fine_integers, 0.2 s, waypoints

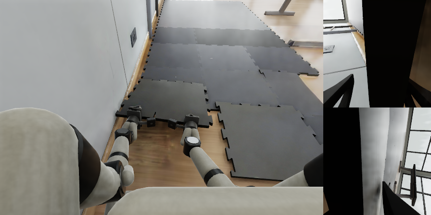R 614 -90 115, 93 -14 -34, 34 -5 94, 21. L 651 186 115, 93 -15 -33, -32 5 -94, 60. Base. Camera 64 60 750, 70 0 -71, 0 -100 0
61423,-8959,11514,15437,13308,9351,2110,65135,18582,11549,-13519,15861,-11227,6045,0,0,0

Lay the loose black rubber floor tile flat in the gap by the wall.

61417,-9001,11797,15338,13197,9450,0,65119,18643,11508,-13519,15861,-11227,5962,0,0,2
